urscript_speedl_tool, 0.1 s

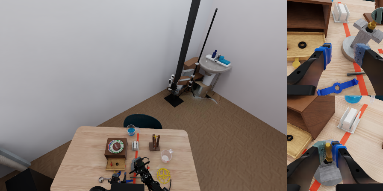R -52 1066 333, -41 51 76, 88 0 48, 10. L -151 1077 250, 22 34 91, 97 -18 -17, 35. Camera 1204, 0 71 71, 100 -1 0

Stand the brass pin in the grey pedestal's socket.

speedl(in_tool([-0.011, -0.026, -0.004, 0.04, 0.06, -0.07]), a=5) # right
rq_move(255) # right
speedl(in_tool([0.000, 0.000, 0.000, 0.00, 0.00, 0.00]), a=5) # left
rq_move(159) # left
